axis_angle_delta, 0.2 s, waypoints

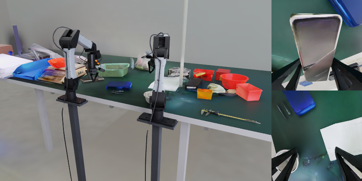R 411 -114 163, 5 36 -93, 99 -17 -1, 97. L 263 342 74, -6 0 -100, -53 -85 3, 73. Camera -938 -675 559, 83 44 -36, 46 -89 -1

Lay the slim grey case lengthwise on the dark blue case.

right position: 0.0 0.0 0.0; rotation: -0.84 0.33 0.43 0.1; gripper: 9.8
left position: 2.5 -4.0 2.3; rotation: -0.01 -0.37 -0.93 8.6; gripper: 3.2
